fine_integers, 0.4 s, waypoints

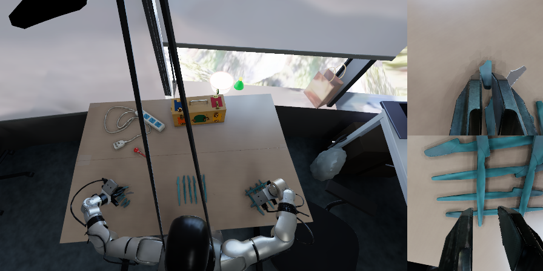R 257 -324 65, -1 0 -100, 86 51 -1, 23. L 234 380 29, 60 -39 -70, -53 -84 2, 9. Camera 42 -28 1021, 47 3 -88, 9 -100 1
25687,-32417,6474,-15550,-27190,168,2318,23442,38046,2864,25971,-7418,10818,935

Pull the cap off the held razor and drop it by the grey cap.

25394,-32472,3595,-15423,-27263,172,2396,23442,38039,2849,25970,-7422,10818,2760
